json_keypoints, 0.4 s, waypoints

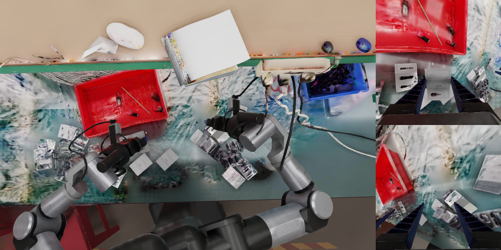R 314 -347 100, 38 28 -88, -48 -75 -45, 79. L 375 -35 94, 28 -41 -87, -13 -91 39, 61. Camera 279 -217 1071, 7 -3 -100, -39 -92 0
{"right": {"points": [268.8, -381.0, 205.7, 338.2, -309.7, 122.4, 290.7, -383.9, 77.8]}, "left": {"points": [341.1, 14.5, 198.1, 369.4, -71.6, 109.8, 380.1, 1.8, 78.3]}}

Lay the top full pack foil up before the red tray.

{"right": {"points": [271.0, -409.3, 199.5, 340.1, -363.9, 99.1, 282.3, -441.3, 74.0]}, "left": {"points": [342.6, -15.4, 187.7, 377.7, -61.0, 80.6, 383.1, -22.6, 73.3]}}
